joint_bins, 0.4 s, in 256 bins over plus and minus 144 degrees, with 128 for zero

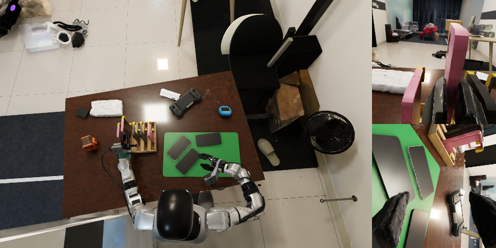R joints -21 -66 23 -5 -8 -40 29, 254 -95 136, 34 83 -43, 54 20 82, 68. L joints -24 26 22 19 -23 -8 -20, 397 296 164, 99 2 17, 2 -100 1, 10. Camera 73 -29 1151, 35 1 -94, 0 -100 -1

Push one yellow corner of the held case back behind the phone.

126 128 129 132 133 124 131 246 122 131 129 129 126 129 126 0
